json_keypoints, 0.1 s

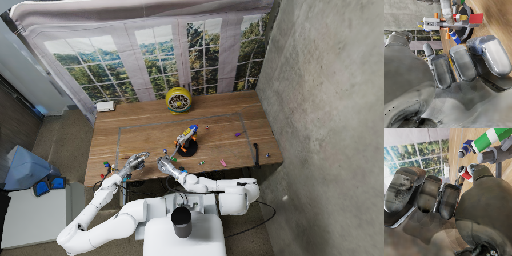R 410 132 135, 88 3 -48, -24 -84 -48, 13, tips -33 -154 235, -33 -176 236, -11 -149 138, 8 -150 135, 27 -154 126. L 403 224 216, 12 -97 19, 69 -6 -72, 25, tips -53 149 232, -51 182 232, -27 152 133, -6 155 129, 17 164 122. Camera -182 -35 1406, 55 -3 -84, -7 -100 -1
{"right": {"points": [304.6, 128.1, 192.5, 413.6, 145.7, 142.6, 405.8, 117.8, 126.6], "thumb": [-32.7, -154.3, 234.9], "index": [-32.9, -175.8, 235.8], "middle": [-11.1, -148.7, 138.0], "ring": [8.4, -149.7, 135.2], "little": [27.5, -154.4, 126.1]}, "left": {"points": [388.7, 340.5, 193.3, 418.4, 222.2, 199.9, 387.2, 224.9, 232.9], "thumb": [-52.8, 149.4, 232.2], "index": [-51.1, 182.4, 232.0], "middle": [-26.5, 151.8, 133.2], "ring": [-5.7, 155.1, 129.0], "little": [16.7, 163.7, 121.9]}}

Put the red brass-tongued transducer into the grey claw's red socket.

{"right": {"points": [305.0, 128.5, 194.1, 412.6, 140.7, 141.6, 407.9, 123.8, 131.8], "ring": [8.4, -149.7, 135.3]}, "left": {"points": [400.5, 341.9, 195.6, 427.4, 222.7, 202.9, 394.8, 227.4, 238.5], "thumb": [-52.4, 150.3, 232.0], "index": [-50.8, 181.7, 231.8], "ring": [-5.7, 155.2, 129.0]}}
